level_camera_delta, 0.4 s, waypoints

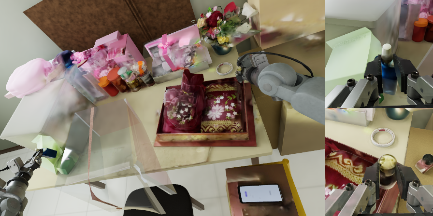R 64 693 627, -21 62 76, 96 0 27, 22. L -854 554 359, -26 36 90, 96 0 28, 15. Camera 862, -33 75 58, 92 40 0

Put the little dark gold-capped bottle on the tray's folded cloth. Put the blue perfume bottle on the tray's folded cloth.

R377509484499490500478 L542387515508504502485
